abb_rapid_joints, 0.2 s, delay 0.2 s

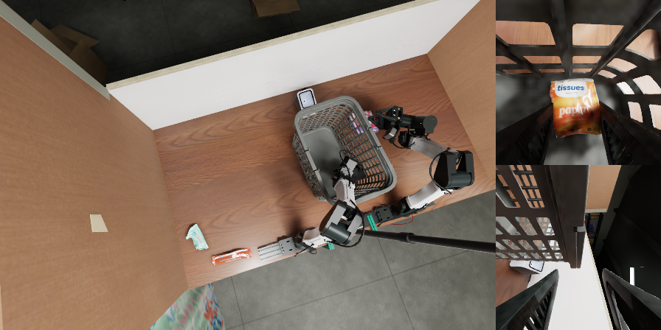R joints -12 108 57 76 -77 -66, 431 -184 276, 43 90 8, -3 -8 100, 57. L joints -44 105 58 -19 25 38, 220 -73 43, -5 -55 -83, -100 0 6, 56. Camera 183 463 1190, 21 -7 -97, -29 -96 0
T_ROB_R: MoveAbsJ [-11.8,108.3,56.6,75.8,-76.9,-65.8], vmax, fine, tool0;
T_ROB_R: g_MoveTo 57.2;
T_ROB_L: MoveAbsJ [-44.4,105.1,57.6,-19.5,25.3,38.2], vmax, fine, tool0;
T_ROB_L: g_MoveTo 56.1;

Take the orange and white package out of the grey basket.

T_ROB_R: g_MoveTo 58.0;
T_ROB_L: MoveAbsJ [-40.1,93.5,67.9,-40.9,20.1,39.6], vmax, fine, tool0;
T_ROB_L: g_MoveTo 45.9;
